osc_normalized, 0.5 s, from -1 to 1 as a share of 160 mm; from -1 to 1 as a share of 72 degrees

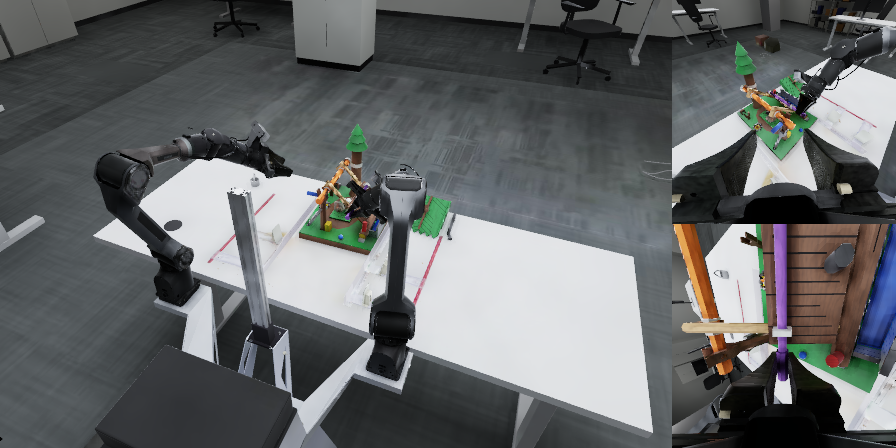R 400 -45 111, -1 70 -71, 2 -71 -70, 13. L 322 132 278, 63 -58 -52, -68 -73 0, 60. Camera -614 -423 926, 72 31 -62, 38 -92 -1

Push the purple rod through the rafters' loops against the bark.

[0.009, -0.004, -0.008, 0.000, 0.005, 0.002, 0.48, 0.000, 0.000, 0.000, 0.000, 0.000, 0.000, -0.20]
